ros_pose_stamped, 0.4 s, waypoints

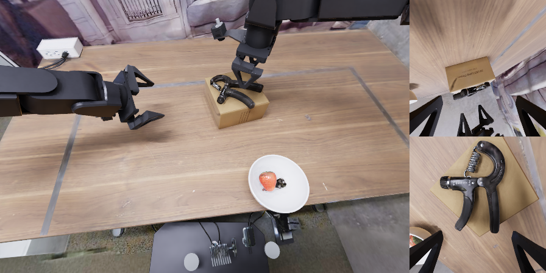R 594 -86 171, 1 0 -100, 92 -40 1, 87. L 538 162 128, 45 -62 -63, 89 34 30, 92. Base. Camera 218 28 501, 49 0 -87, 1 -100 0
right_pose: {position: {x: 0.5938, y: -0.0855, z: 0.1708}, orientation: {x: 0.836, y: 0.549, z: 0.002, w: 0.002}}
right_gripper: {position: 0.0874}
left_pose: {position: {x: 0.5384, y: 0.1620, z: 0.1277}, orientation: {x: 0.564, y: 0.707, z: -0.113, w: 0.412}}
left_gripper: {position: 0.0920}
base: {forward: 0.0000, left: 0.0000, turn_left: 0.000}

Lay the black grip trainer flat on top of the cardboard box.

finished: true
